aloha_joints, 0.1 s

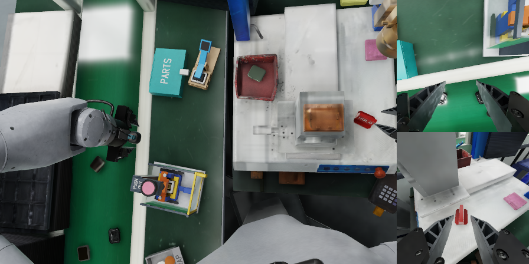R joints 46 -4 -131 -100 51 -37 -2, 174 -342 41, 53 47 -70, 66 -75 0, 32. L joints -15 -62 80 -94 -34 -2 -16, 349 266 34, 2 -7 -100, -86 50 -5, 59. Camera 136 -40 829, 20 15 -97, -31 -93 -21
[-0.259, -1.079, 1.401, -1.642, -0.589, -0.035, -0.279, 0.72, 0.800, -0.067, -2.280, -1.741, 0.885, -0.649, -0.041, 0.39]

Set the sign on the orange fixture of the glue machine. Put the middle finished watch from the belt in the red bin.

[-0.259, -1.036, 1.540, -1.572, -0.346, -0.183, -0.193, 0.73, 0.800, -0.067, -2.280, -1.741, 0.885, -0.649, -0.041, 0.38]
